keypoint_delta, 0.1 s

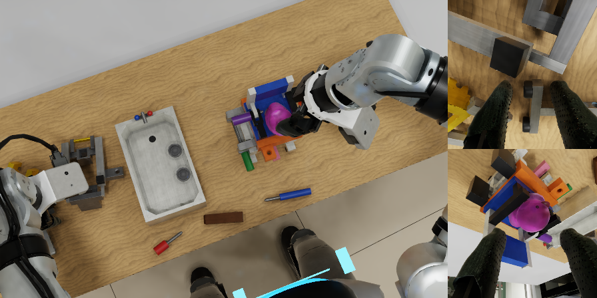R 96 750 256, -35 93 9, -45 -9 -89, 50. L -288 906 141, -2 100 3, 44 4 -90, 33. Camera 951, 0 97 26, 100 0 0

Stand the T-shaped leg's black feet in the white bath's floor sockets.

R500500500498499496502500504 L500500500501500497497500505
